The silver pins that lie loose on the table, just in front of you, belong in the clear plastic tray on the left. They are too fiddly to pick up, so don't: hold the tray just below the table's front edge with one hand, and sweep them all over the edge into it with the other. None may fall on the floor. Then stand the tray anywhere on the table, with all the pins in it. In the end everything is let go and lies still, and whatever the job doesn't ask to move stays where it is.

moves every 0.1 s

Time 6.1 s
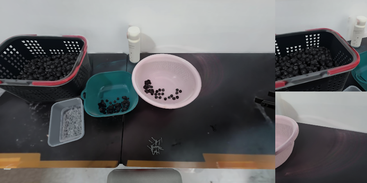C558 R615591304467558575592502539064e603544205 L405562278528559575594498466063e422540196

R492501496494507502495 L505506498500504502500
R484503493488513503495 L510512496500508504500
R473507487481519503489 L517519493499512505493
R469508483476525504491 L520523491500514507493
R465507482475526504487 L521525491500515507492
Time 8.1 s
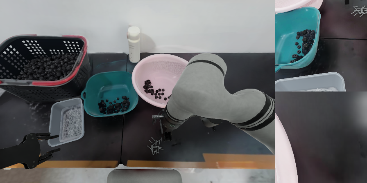C558 R524619278500600500507500400000e568545251 L437600264549578539527530408034e431544194

R489503500500503500500
R496500501e500496506
hold
hold
hold
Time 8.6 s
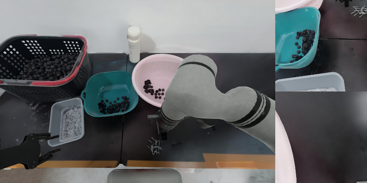C558 R522619278500600500506500400000e568544253 L437600264549578539527529408034e432544194

hold
L504511502500499501500
L509522504
L513524507
L514523511
L513518512500500499489e502501501
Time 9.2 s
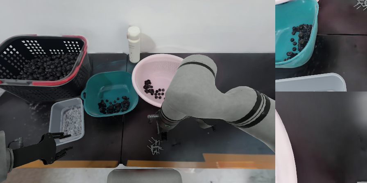C558 R522619278500600500506500400000e568544253 L442611268548578540528529408032e437547196

L511514509500500499489e497499498
L503508504500500500482
L501505501500500500487
L500502501500500500481
L500500501500500500487e493495495
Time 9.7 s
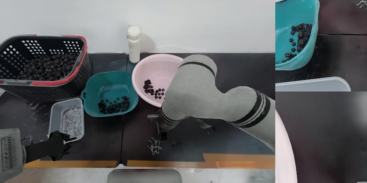C558 R522619278500600500506500400000e568544253 L444614269548578540528529409003e436546195

L500495499e491493492
L499491497
L501486495
L504484490
L504488488
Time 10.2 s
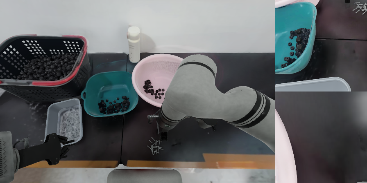C558 R522619278500600500506500400000e568544253 L445609266548579539527529408003e435544191

L503492488e499491484
L503495494e497492489
L500498499
L499498502
L500498502
